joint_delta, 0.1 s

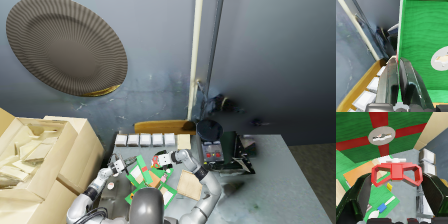R joints -86 -61 46 1 42 15 64, 310 -11 260, 7 82 -57, 91 17 37, 62. L joints -78 91 -79 -6 -76 -33 -34, 324 97 284, 46 -89 1, -82 -43 -38, 3. Camera -50 -46 1071, 66 -4 -75, -4 -100 1

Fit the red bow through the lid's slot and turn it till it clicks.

R497503495503503499499459 L498500503501497498498497
